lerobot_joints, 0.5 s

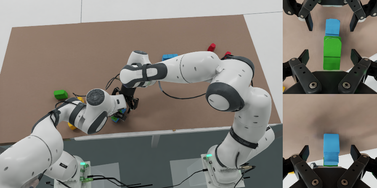R joints 25 23 25 -116 36 127 61, 275 116 26, -50 35 -79, -58 -82 0, 88. L joints -32 -36 -27 -170 -21 145 -2, 235 147 61, 15 -10 -98, -56 -83 0, 86. Camera -161 27 1131, 43 -2 -90, -7 -100 -1
{"right_j1.pos": 25.5, "right_j2.pos": 23.2, "right_j3.pos": 25.1, "right_j4.pos": -115.6, "right_j5.pos": 35.6, "right_j6.pos": 127.4, "right_j7.pos": 60.6, "right_grip.pos": 100, "left_j1.pos": -31.9, "left_j2.pos": -36.4, "left_j3.pos": -27.3, "left_j4.pos": -169.5, "left_j5.pos": -21.2, "left_j6.pos": 145.3, "left_j7.pos": -1.7, "left_grip.pos": 98}

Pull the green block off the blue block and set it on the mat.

{"right_j1.pos": 25.5, "right_j2.pos": 23.4, "right_j3.pos": 25.1, "right_j4.pos": -115.6, "right_j5.pos": 36.0, "right_j6.pos": 127.6, "right_j7.pos": 59.8, "right_grip.pos": 8, "left_j1.pos": -31.9, "left_j2.pos": -35.9, "left_j3.pos": -27.3, "left_j4.pos": -169.5, "left_j5.pos": -21.5, "left_j6.pos": 145.7, "left_j7.pos": -0.9, "left_grip.pos": 5}
